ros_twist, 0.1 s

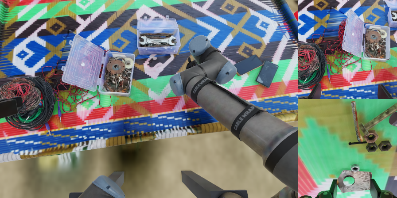R 620 -313 21, -1 -55 -83, 100 3 -4, 53. L 372 373 423, 48 2 -88, 0 -100 -2, 88. Camera 277 49 743, 29 -1 -96, -1 -100 1

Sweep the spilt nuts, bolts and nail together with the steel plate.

right_twist: {linear: {x: 0.001, y: 0.054, z: 0.001}, angular: {x: 0.00, y: 0.00, z: 0.00}}
right_gripper: {position: 0.035}
left_twist: {linear: {x: 0.000, y: 0.000, z: 0.000}, angular: {x: 0.00, y: 0.00, z: 0.00}}
left_gripper: {position: 0.088}
